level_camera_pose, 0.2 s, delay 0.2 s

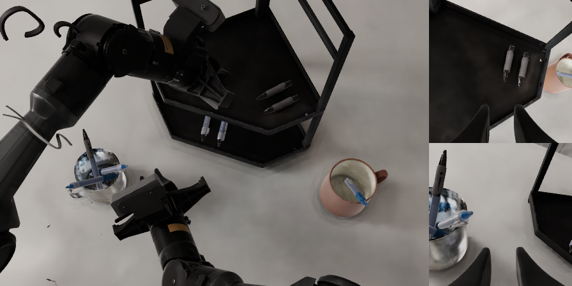R -105 881 294, -31 48 82, 88 -19 44, 23. L 4 696 393, 57 78 26, 64 -23 -73, 23. Camera 980, 0 92 38, 100 0 0
R474720324469548582588481544023 L501674348557578526564477427023

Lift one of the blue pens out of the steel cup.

R463717317449553568564470571023 L496672345559577525567470432023
